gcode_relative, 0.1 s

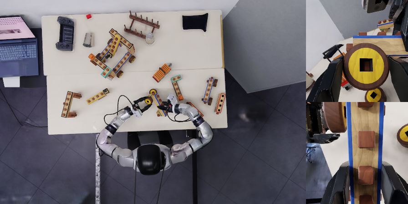R 280 -72 121, 24 85 -47, 60 -50 -62, 31. L 308 -2 157, 42 -91 2, -79 -37 -48, 51. Camera 240 -24 1505, 5 -1 -100, -9 -100 0

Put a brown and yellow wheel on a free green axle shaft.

T1 G91 G1 X-0.9 Y2.2 Z2.8 A0.5 B-0.1 C0.2 S0.0
T2 G91 G1 X0.8 Y-0.2 Z-2.6 A0.3 B0.3 C-0.3 S10.3
